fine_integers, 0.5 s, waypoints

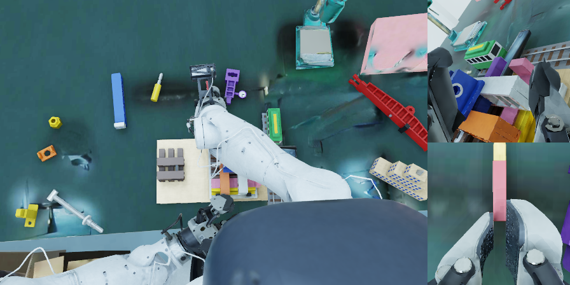R 594 34 23, 71 3 -71, 5 -100 0, 8. L 245 -3 135, 50 -86 6, -63 -41 -66, 49. Camera 170 52 1050, 26 -2 -97, -7 -100 0
59389,3435,2314,-28859,-658,-11955,771,24467,-299,13471,12727,-15547,21043,4856

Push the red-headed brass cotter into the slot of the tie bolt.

58462,3430,7881,-28604,33,-11730,0,24461,-304,13480,12736,-15547,21037,4936
